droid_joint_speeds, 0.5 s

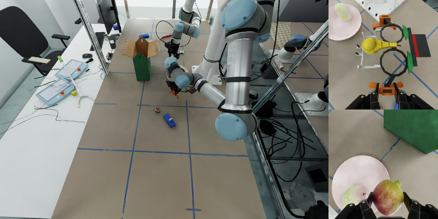R joints 21 -61 112 -91 98 38, 335 -91 109, 13 11 -99, 62 -78 0, 76. L joints -42 -88 -124 -100 -129 75, 322 372 161, -14 -15 -98, -70 71 -1, 39. Camera 388 1115 996, 1 -56 -83, -100 -3 1

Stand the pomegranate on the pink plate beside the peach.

[-0.05, 0.11, -0.10, 0.00, -0.02, -0.02, 0.59, 0.00, 0.00, 0.00, 0.00, 0.00, 0.00, 1.00]
